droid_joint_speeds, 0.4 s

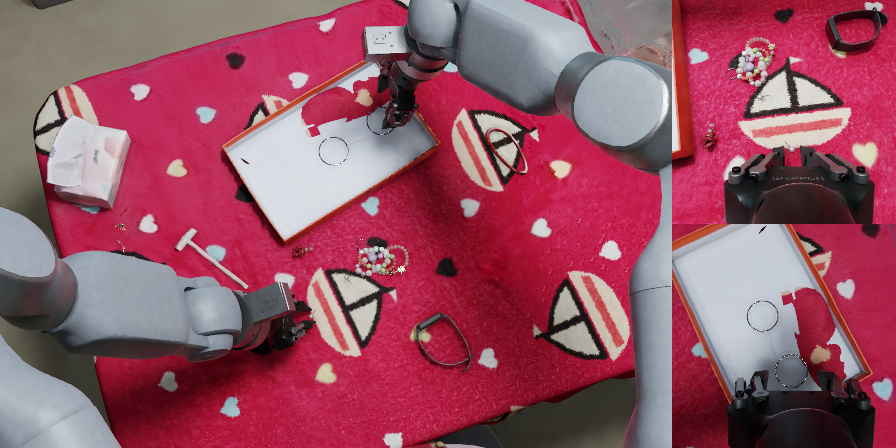R joints -159 -79 69 49 66 -15 -45, 602 -109 61, 2 22 -98, 99 -10 0, 59. L joints 155 64 -51 -106 -75 0 -6, 308 66 12, 5 -45 -89, -99 -10 0, 19. Camera 132 61 1302, 24 -5 -97, -20 -98 0

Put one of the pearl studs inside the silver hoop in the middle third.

[0.00, 0.00, 0.00, 0.00, 0.00, 0.00, 0.00, 0.42, -0.02, 0.00, -0.01, -0.02, -0.01, 0.02, 0.01, 0.85]
